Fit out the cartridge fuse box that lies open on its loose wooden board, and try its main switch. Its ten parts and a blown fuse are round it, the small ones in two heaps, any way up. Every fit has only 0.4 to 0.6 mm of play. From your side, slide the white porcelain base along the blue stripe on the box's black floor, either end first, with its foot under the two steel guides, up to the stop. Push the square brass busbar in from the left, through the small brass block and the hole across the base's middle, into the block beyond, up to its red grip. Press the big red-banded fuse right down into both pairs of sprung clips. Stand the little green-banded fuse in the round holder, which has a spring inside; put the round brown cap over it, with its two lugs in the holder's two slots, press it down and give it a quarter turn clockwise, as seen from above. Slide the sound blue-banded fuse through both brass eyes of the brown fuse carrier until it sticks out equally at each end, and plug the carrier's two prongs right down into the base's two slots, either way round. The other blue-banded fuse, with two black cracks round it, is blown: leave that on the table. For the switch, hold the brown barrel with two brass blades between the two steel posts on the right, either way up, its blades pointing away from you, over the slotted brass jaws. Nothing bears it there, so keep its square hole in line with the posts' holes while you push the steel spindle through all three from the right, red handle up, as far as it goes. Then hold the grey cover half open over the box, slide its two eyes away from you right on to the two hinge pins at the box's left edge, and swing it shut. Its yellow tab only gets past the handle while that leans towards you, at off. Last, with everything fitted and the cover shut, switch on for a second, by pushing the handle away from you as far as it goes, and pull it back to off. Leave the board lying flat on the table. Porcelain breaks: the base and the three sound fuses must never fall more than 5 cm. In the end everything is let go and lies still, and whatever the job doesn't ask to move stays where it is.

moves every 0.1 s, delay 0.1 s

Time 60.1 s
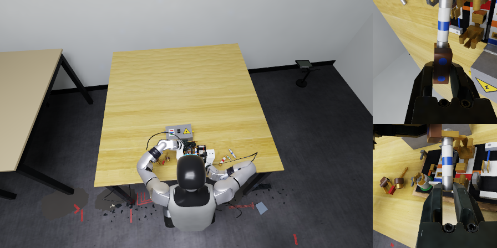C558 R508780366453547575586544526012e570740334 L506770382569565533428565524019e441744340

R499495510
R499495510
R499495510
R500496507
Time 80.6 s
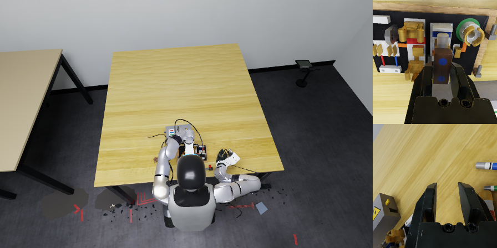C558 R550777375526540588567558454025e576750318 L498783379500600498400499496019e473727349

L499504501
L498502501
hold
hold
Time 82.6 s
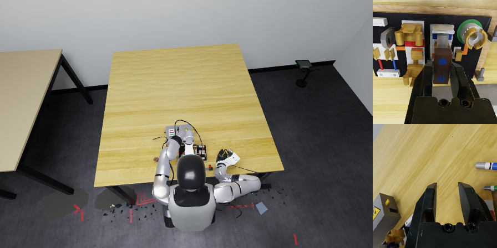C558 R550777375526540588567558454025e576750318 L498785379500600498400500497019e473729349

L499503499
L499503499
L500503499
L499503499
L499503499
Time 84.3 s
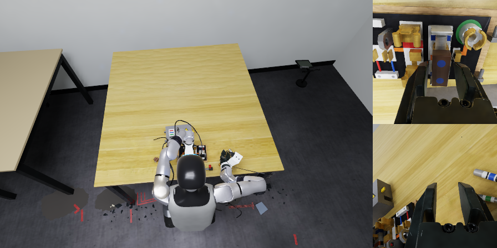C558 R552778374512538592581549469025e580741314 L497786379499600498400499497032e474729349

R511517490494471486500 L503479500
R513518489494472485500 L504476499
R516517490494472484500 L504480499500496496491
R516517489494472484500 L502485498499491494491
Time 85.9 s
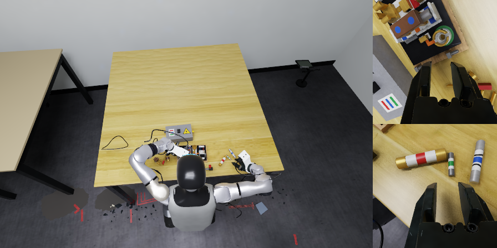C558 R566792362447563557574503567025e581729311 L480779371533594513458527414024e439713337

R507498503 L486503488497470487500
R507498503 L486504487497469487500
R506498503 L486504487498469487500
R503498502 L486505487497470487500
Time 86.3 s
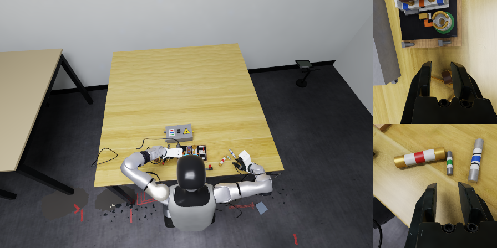C558 R566792362447563557575502566025e581729311 L474780369538589525494529405024e431715329

R502498501 L486506487497470487500
L486506488497470487500
L486506487497470487500
L486506489498470487500
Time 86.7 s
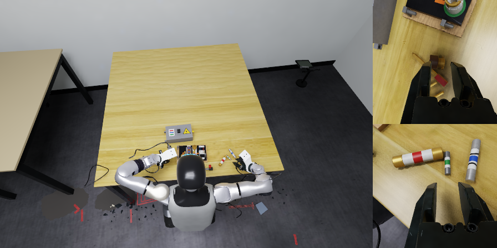C558 R567791363448563558575501566025e581728311 L466783364538583540541524412024e425718319

L488506489498470487500
L488506490498469487500
L489506490498469486500
L489507491499469486500
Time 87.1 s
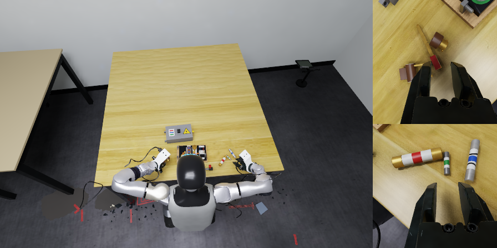C558 R567791363448563558575501566025e581728311 L459786360530580552574515435024e422720312

L492507493499473487500
L495506495500476488500
L498504497500482491500
L501504498500486493500
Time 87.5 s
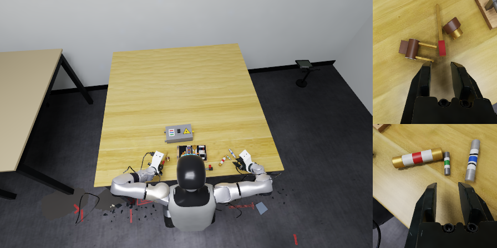C558 R567791363448563558575501566025e581728311 L455789357522577559591505460024e421721309

L504501500500493495500
L505500499500497496500
L504498499
L504499499
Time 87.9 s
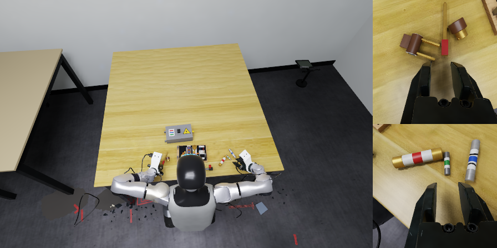C558 R567791363448563558575501566025e581728311 L454790357518576562596501471024e421722311

L504499499
L505499499
L504499499
L503499499
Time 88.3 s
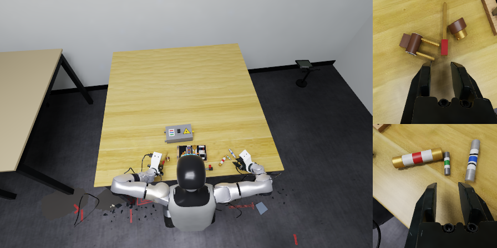C558 R567791363448563558575501566025e581728311 L455791357518576562596500472024e421722311

L502499500
hold
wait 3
L502502502500500503500
L505504505501500506500
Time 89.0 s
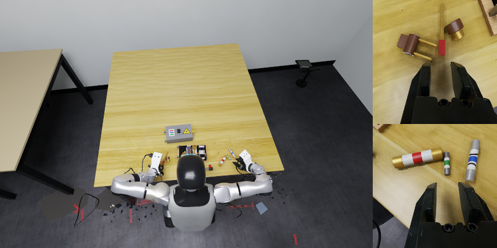C558 R567791363448563558575501566025e581728311 L455790357519576562596500471024e421722312

L505508507501500505500
L503510509
L498507509
L498506509
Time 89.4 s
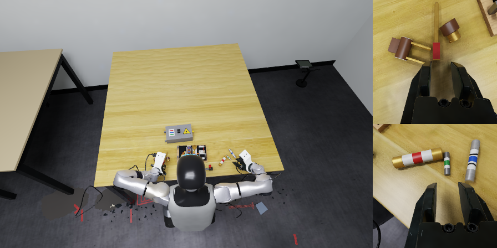C558 R567791363448563558575501566025e581728311 L458793358517577562595503470024e423724318

L497506508
L499507508e501508505
L498505508e500507503
L499504508
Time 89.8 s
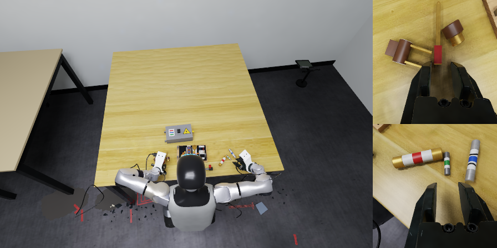C558 R567791363448563558575501566025e581728311 L458796360516577561596503471024e423726321

L500503510
L498504507
L498503506
L498502504
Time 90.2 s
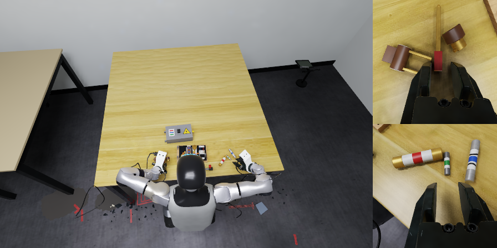C558 R567791363448563558575501566025e581728311 L459797362516577562595504470024e424728322

L498502502
L497501501
L497501501
L497501501
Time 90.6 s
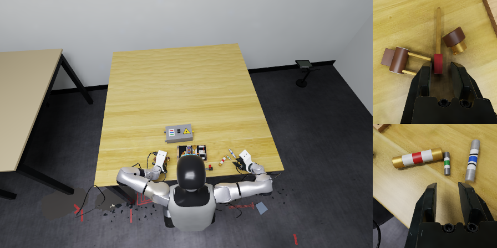C558 R567791363448563558575501566025e581728311 L459798363517576563596503471024e424728323

L497501501499500501476
L498501500499500501476
L499501499500500501489
L499501499500500500491
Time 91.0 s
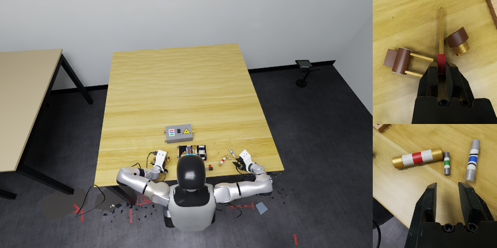C558 R567791363448563558575501566025e581728311 L458798363516576563596504471010e424728323

L500501499500500500491
L500500500500500500491
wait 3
L500492500
L500483500
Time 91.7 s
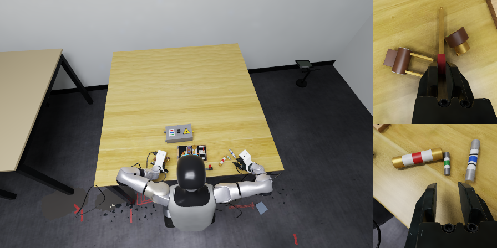C558 R567791363448563558575501566025e581728311 L458798363515576563596504471010e424728322

L502477499
L504476499
L506481500499506498491
L507485501499511498491
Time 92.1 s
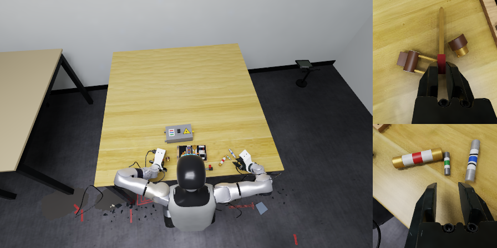C558 R567791363448563558575501566025e581728311 L457791363515576563596505471010e423724318

L509488505500519499491
L509488510501524499491
L510489514501529499491
L511490516501531499491
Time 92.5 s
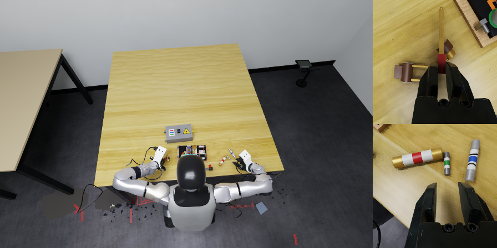C558 R567791363448563558575501566025e581728311 L460787364531577556586502450010e423721316

L512492518501532499491
L513493519501533499491
L513493519502533498491
L511493521503532497491
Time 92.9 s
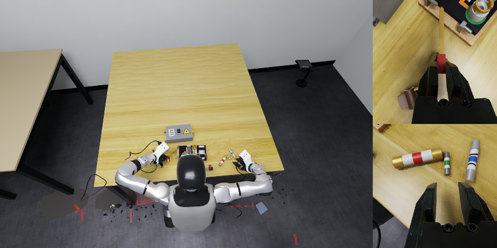C558 R567791363448563558575501566025e581728311 L464787368551578537560498420010e425721322

L511495520503532497491
L512496521504533497491
L509497520504529497491
L506497518504525497491
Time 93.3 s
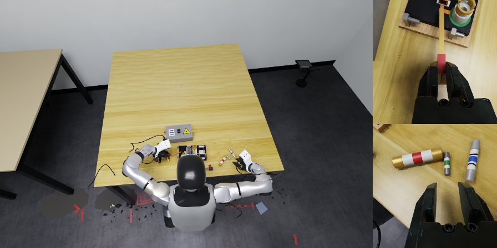C558 R567791363448563558575501566025e581728311 L467788372563577515528495404010e430725331

L503496515505517497491
L501497513505512498491
L501502510504506498491
L501507509504503498491
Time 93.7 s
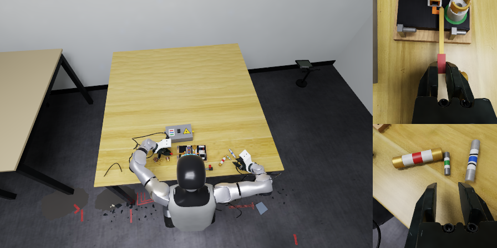C558 R567791363448563558575501566025e581728311 L469791375566575498502495400010e436733338

L501502509504500498491
L501496509504499498491
L501494507503499499491
L501494507
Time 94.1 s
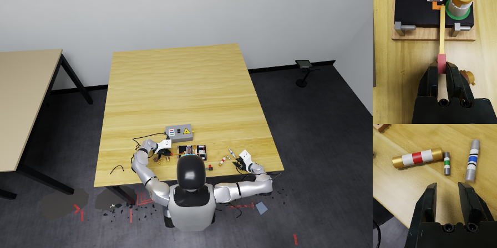C558 R567791363448563558575501566025e581728311 L469794376566575497500496400010e438736340

L501494506
L501494506
L502494505
L502495505
L501496503
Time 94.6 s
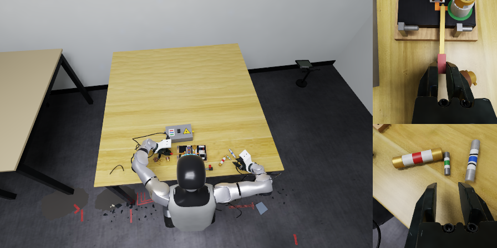C558 R567791363448563558575501566025e581728311 L469793377567575498500497400010e438736340

L500498502
hold
hold
hold
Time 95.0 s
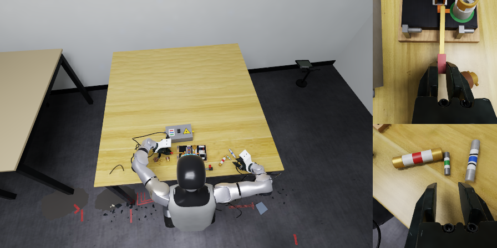C558 R567791363448563558575501566025e581728311 L469793378567574499501499400010e438736340

hold
L502500500
L504500500500499501491
L505500500
L505502498
L502504498498500503491
L504503498499500503491
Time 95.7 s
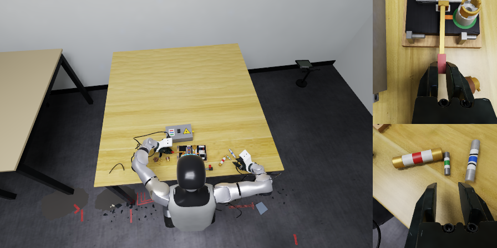C558 R567791363448563558575501566025e581728311 L471792378567574501502500400010e438735340

L505503497499500503491
L506504496
L505505496
L505505496
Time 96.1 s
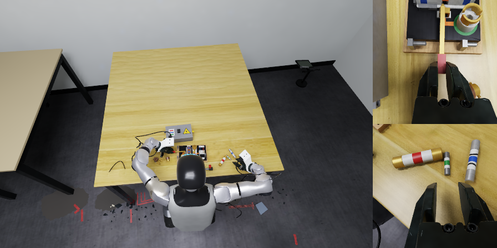C558 R567791363448563558575501566025e581728311 L473791379566575501502500400010e438733340

L505505496
L504505496
L504505496
L504505496
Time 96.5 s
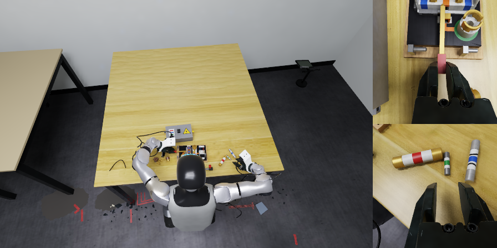C558 R567791363448563558575501566025e581728311 L475791379566575502502500400010e439733341

L504505495
L504505496
L505506496
L507506496
